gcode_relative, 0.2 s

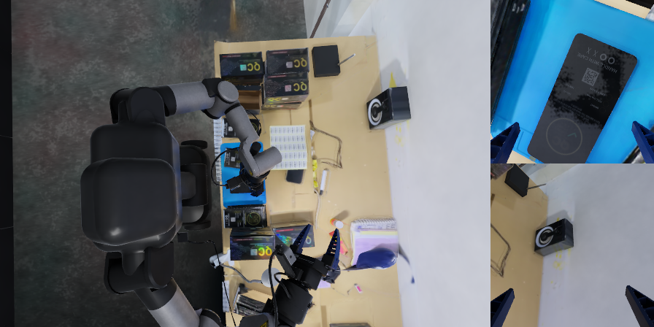R 482 -171 462, 55 77 -32, 52 -1 86, 96. L 285 -22 60, -22 -26 -94, -38 91 -16, 97. Camera 280 -13 1174, 0 7 -100, 100 -8 0

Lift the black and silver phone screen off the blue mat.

T1 G91 G1 X-20.5 Y33.9 Z-1.9 A-2.7 B-5.5 C3.7 S95.9
T2 G91 G1 X-4.3 Y-6.9 Z-9.0 A4.8 B-0.3 C-12.3 S96.3
